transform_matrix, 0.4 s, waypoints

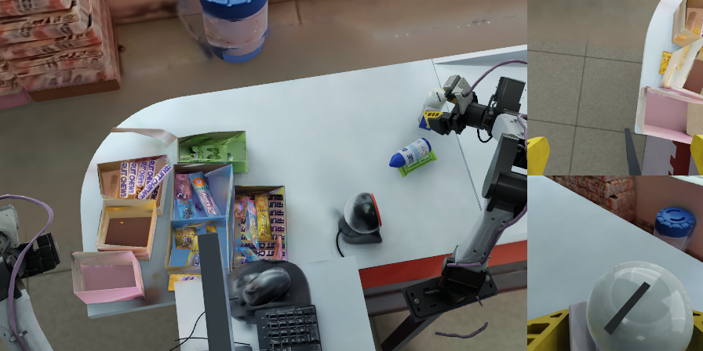R 421 -521 105, 72 56 -42, 62 -79 1, 64. L 273 450 309, 48 2 -88, 0 -100 -2, 94. Camera -209 122 1504, 38 -12 -92, -31 -95 0
right matrix: 0.329 0.615 0.716 0.421 0.265 -0.788 0.555 -0.521 0.906 0.007 -0.422 0.105; gripper: 0.064
left matrix: 0.880 0.003 0.476 0.273 -0.007 -1.000 0.020 0.450 0.475 -0.021 -0.879 0.309; gripper: 0.094

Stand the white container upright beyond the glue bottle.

right matrix: 0.296 0.636 0.712 0.418 0.220 -0.771 0.598 -0.515 0.929 -0.020 -0.368 0.105; gripper: 0.023
left matrix: 0.880 0.003 0.475 0.273 -0.007 -1.000 0.020 0.450 0.475 -0.021 -0.880 0.309
